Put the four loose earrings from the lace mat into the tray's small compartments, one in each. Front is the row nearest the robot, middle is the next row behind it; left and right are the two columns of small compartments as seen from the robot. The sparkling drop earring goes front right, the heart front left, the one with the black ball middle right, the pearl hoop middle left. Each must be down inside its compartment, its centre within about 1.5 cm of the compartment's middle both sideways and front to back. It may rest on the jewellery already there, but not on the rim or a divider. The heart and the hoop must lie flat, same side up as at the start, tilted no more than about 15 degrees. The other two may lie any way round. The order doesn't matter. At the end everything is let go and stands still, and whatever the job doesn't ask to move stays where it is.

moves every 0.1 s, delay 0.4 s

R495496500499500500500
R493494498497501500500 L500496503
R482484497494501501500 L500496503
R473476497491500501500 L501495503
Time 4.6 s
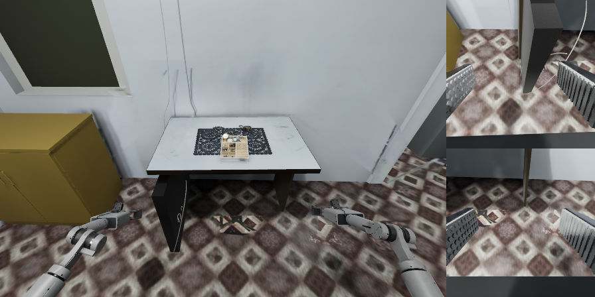C536 R611687389500567574600500500083e613634255 L394690387502568574600497500082e390635252 E500536

R465468499487500501500e488496543 L501495503
R459464498483500501500e489490560 L500496504
R458460501482500500500 L500497502
R458460501481500500500 L500497501
R457460502482500501500
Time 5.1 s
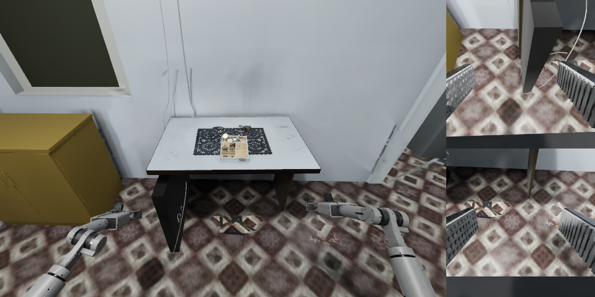C536 R599679386500579561600500500083e606633267 L394690387502568574600497500082e390635252 E500536

R457461501483500501500e478462566
R462465500486500501500e482464552
R468469501490500500500
R477480500493500500500
R486488501497500501500
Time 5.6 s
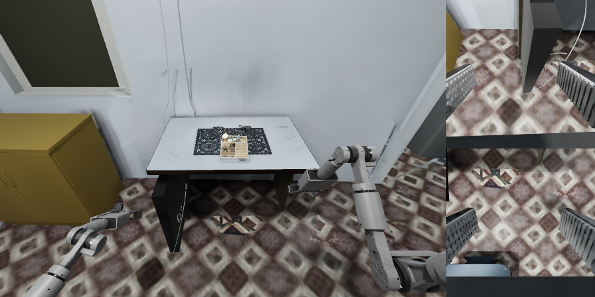C536 R579660384500595532600500501083e596623298 L394690387502568574600497500082e390635252 E500536

R495496500
hold
R501502499
R501502499
hold
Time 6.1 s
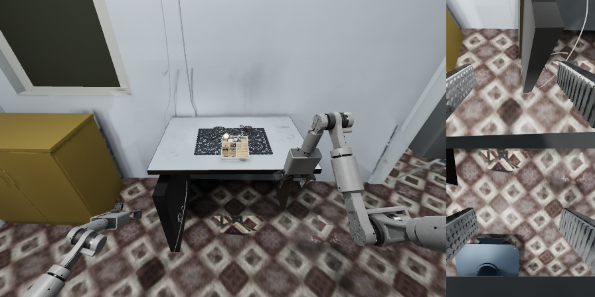C536 R566647384499598519600500502083e587610315 L394690387502568574600497500082e390635252 E500536

B505499502
B510499504
B514498506
B517497507
B518496507
B518496507
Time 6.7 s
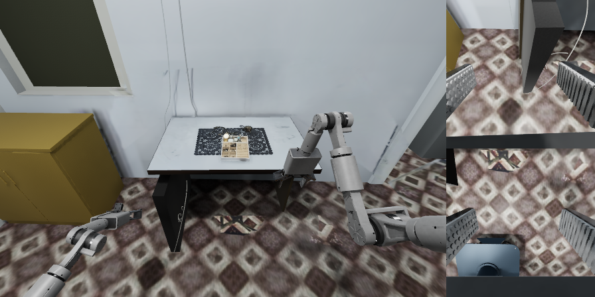C536 R566648384499598518600500502083e587610315 L394690387502568574600497500082e390635252 E500536

B518496508
B518497508
B518497508
B518497508
B518496507
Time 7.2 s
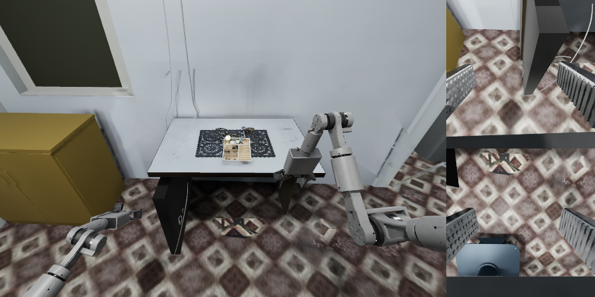C536 R563647383499598518600500502083e584610314 L391690386502568574600497500082e387634251 E500536

B518496507
B518496507
B518497508
B518497508
B518497508
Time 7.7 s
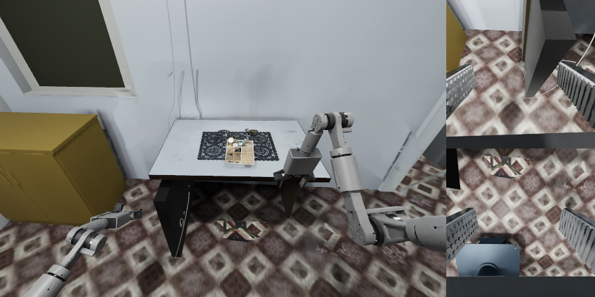C537 R567647384499598518600500502083e588610315 L395690387502568574600497499082e391634252 E500536

B518496508
B518496507
B518496507
B518496508
B518496508
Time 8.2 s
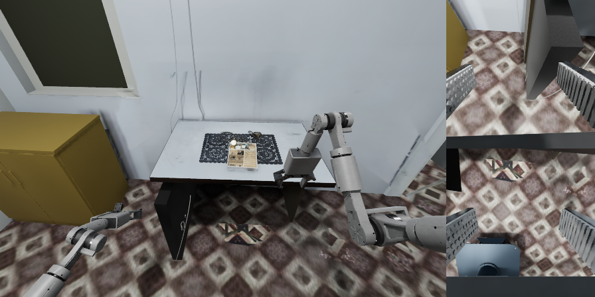C536 R569650383499598518600500502083e591612314 L398692385502568574600497500082e394637250 E500536

B517497508
B517497508
B517497507
B518496507
B518496507
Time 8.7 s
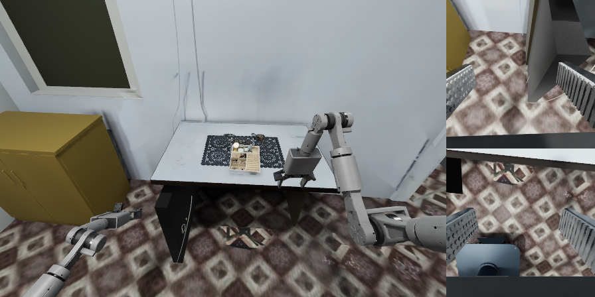C537 R567648382499598518600500501083e587611313 L395691387503568574600497499082e390635252 E500536

B518496508
B518496508
B518496508
B518497508
B518497507
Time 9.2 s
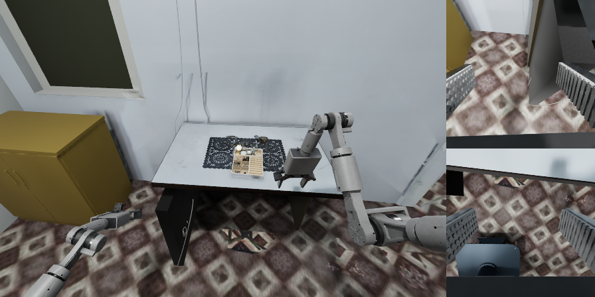C536 R567645386499598518600500502083e588608317 L395688389502568574600497500082e391632254 E500536

B518497507
B518496507
B518496508
B518496508
B518496508
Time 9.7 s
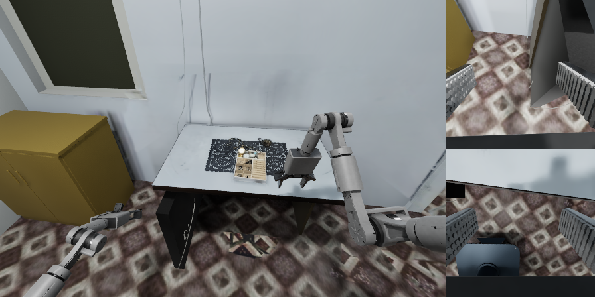C536 R569648385499598518600500501083e591610316 L398690388503568574600497499082e393635253 E500536

B518496508
B518496507
B518497507
B518497507
B518497508
